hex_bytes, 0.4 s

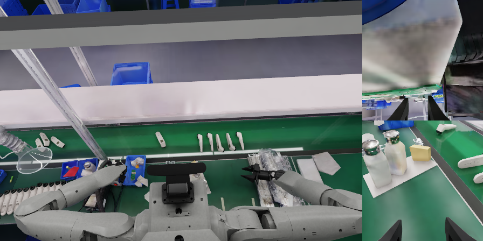R 355 1237 460, -88 37 29, 31 -1 95, 42. L -515 1270 461, -68 73 8, -21 -9 -97, 19. Camera 1400, -2 82 57, 100 2 0

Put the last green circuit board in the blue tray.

80080080080080080088C80B7FB81A800800800C98
